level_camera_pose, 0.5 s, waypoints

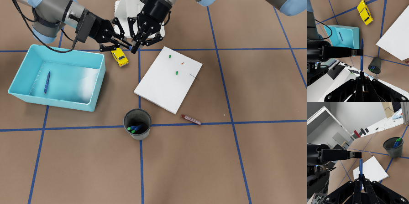R -66 574 482, 85 49 -16, -49 65 -58, 9. L -39 527 426, -48 66 -58, 86 49 -16, 3. Camera 802, 4 91 41, 100 -5 0
R484644371585549484451565442009 L490632356452566442586549484003

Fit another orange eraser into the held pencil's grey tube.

R484644371585549484451565442000 L490632357452566442586549484024
